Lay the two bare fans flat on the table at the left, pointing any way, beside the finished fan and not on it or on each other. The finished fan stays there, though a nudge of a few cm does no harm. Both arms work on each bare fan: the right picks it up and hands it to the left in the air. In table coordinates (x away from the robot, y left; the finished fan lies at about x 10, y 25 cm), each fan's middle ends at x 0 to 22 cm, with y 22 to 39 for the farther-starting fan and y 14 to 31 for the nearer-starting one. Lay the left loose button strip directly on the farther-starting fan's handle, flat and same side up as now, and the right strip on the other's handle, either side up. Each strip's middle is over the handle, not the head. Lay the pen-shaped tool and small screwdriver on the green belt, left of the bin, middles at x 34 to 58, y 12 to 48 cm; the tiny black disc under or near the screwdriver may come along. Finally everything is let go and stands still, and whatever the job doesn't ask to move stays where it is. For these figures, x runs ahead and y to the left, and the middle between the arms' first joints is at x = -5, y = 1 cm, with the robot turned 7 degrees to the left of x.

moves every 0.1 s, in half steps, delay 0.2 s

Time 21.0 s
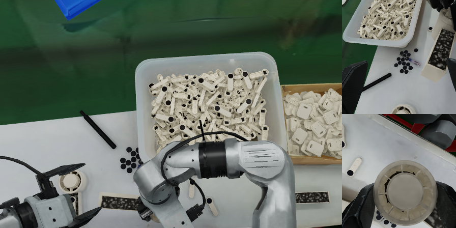C575 R498685245503596472416487448057e540634264 L467666255575554538526530408082e429665198

L531524462489536517500e483464519
L518514475491522509500e491478511
L509504489498510504500e496490506
L504498498
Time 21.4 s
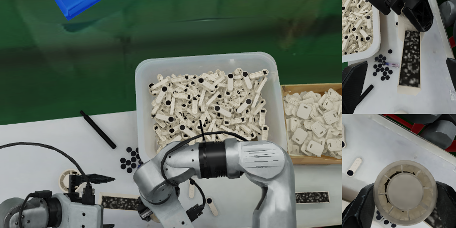C575 R498685245503596472416487448057e540634264 L475671248572568512494523403082e424657203

L500496502
L498496504
L498496504
L498496506
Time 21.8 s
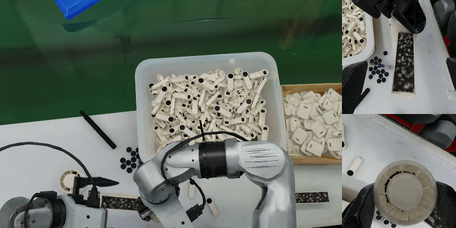C575 R498685245503596472416487448057e540634264 L476672247572569509490522403082e424656203

L498496506
L498496504
L498494506
L498494506
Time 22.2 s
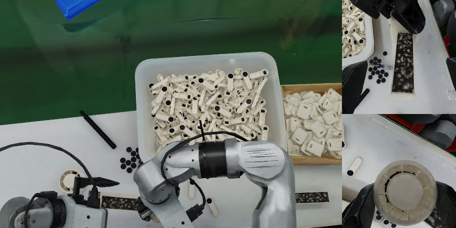C575 R498685245503596472416487448057e540634264 L476672247572569508490522403082e424656203

L498494506
L498494506
L498494506
L498494506
L498496506
L498498504
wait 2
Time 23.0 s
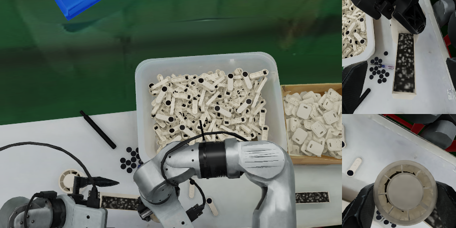C575 R498685245503596472416487448057e540634264 L476672247572569509490523403082e424656204

L502508504500502506472
L504516504501504510472
L504524504499506516483
Re492474499 L504528504499504516500e489460515
Re492470499 L506532506499504512500e491464509
